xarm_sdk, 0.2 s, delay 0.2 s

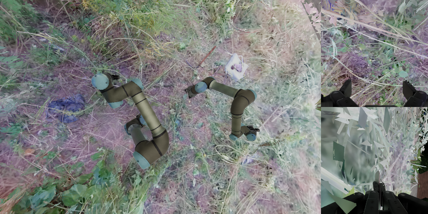R -758 -726 217, -22 -83 -50, -13 -48 86, 5. L 419 449 396, 40 -15 -91, 34 94 0, 87. Camera 64 443 1243, -3 -26 -97, -48 -84 24
right.set_servo_cartesian([-758.4, -726.3, 217.4, 120.2, -0.2, -15.1])
right.set_gripper_position(48)
left.set_servo_cartesian([419.0, 448.9, 396.1, -179.9, 25.2, 160.0])
left.set_gripper_position(846)

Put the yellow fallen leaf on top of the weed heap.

right.set_servo_cartesian([-758.8, -725.9, 202.1, 120.2, -0.1, -15.1])
right.set_gripper_position(3)
left.set_servo_cartesian([418.7, 448.9, 395.9, -179.9, 25.2, 160.0])
left.set_gripper_position(850)
